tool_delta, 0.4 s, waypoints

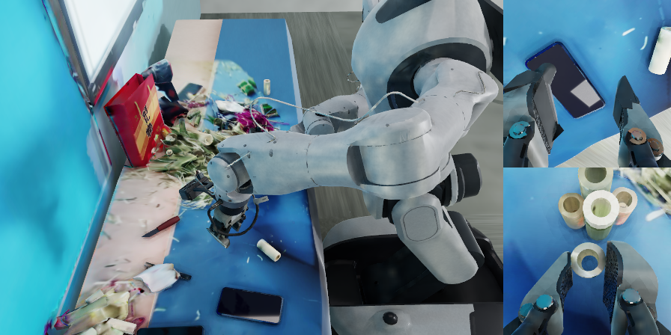R 3 878 959, -76 65 -8, -11 1 99, 23. L -62 775 626, -13 99 11, 66 0 75, 40. Camera 942, -1 67 74, 100 1 0

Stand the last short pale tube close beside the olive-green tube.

R498501502500500499489 L500499501500501501501
